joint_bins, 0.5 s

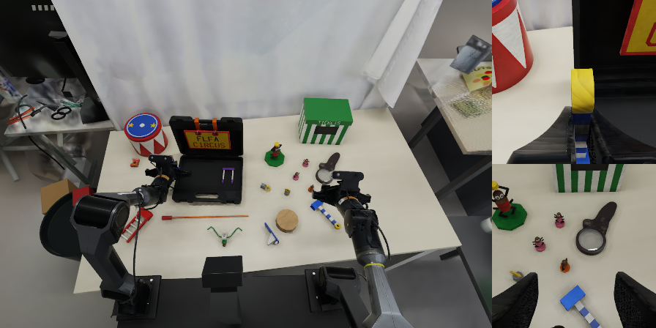R joints -11 49 -31 0 29 1, 255 -332 221, 74 -9 -66, -12 -99 0, 59. L joints -12 107 -42 -15 -30 8, 445 223 105, 85 -6 -52, -7 -100 0, 10. Camera -112 -33 950, 54 -3 -84, -5 -100 0

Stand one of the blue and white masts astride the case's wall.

128 128 128 128 128 128 155 128 137 131 132 111 123 0
